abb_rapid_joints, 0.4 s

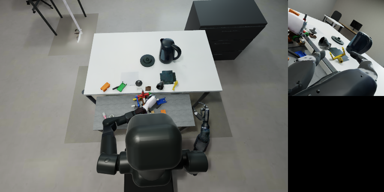R joints 9 -13 -33 -16 9 -10 14, 355 -360 156, 75 66 -2, 57 -64 51, 47, tips -1 94 169, -4 161 182, -10 98 117, -31 99 119, -48 100 120. L joints -46 18 -74 10 115 11 -16, 508 -27 15, 90 19 -38, 22 -98 2, 10, tips -7 116 156, -7 155 165, 8 110 110, 33 113 109, 41 114 111. Camera 40 24 1092, 40 1 -92, -2 -100 -2
T_ROB_R: MoveAbsJ [8.9,-13.4,-33.3,-16.1,8.8,-9.6,13.7], vmax, fine, tool0;
T_ROB_R: g_MoveTo 46.7;
T_ROB_R: Set_thumb [-0.6,93.8,168.7];
T_ROB_R: Set_index [-4.0,160.6,182.0];
T_ROB_R: Set_middle [-9.6,97.7,117.0];
T_ROB_R: Set_ring [-30.6,98.9,118.9];
T_ROB_R: Set_little [-47.8,100.4,120.4];
T_ROB_L: MoveAbsJ [-46.3,17.6,-74.0,10.0,114.8,11.3,-16.0], vmax, fine, tool0;
T_ROB_L: g_MoveTo 10.2;
T_ROB_L: Set_thumb [-6.8,116.0,156.3];
T_ROB_L: Set_index [-6.6,154.7,165.3];
T_ROB_L: Set_middle [7.8,109.5,109.6];
T_ROB_L: Set_ring [32.7,112.7,109.3];
T_ROB_L: Set_little [41.3,114.3,110.9];

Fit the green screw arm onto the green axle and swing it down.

T_ROB_R: g_MoveTo 50.1;
T_ROB_R: Set_index [-4.0,160.2,182.0];
T_ROB_L: MoveAbsJ [-44.4,17.1,-70.1,9.2,117.2,7.9,-15.0], vmax, fine, tool0;
T_ROB_L: g_MoveTo 24.6;
T_ROB_L: Set_thumb [-6.8,115.2,156.6];
T_ROB_L: Set_index [-6.5,159.4,166.4];
